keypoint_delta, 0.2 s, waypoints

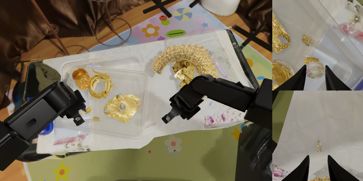R 139 687 228, -4 100 4, -62 -6 78, 32. L -271 656 220, 14 99 -8, -81 6 -59, 32. Base. Camera 735, -6 90 43, 100 6 0

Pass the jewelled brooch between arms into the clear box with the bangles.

R497502499499499504504500497 L499500500512499508489501491 B500500500
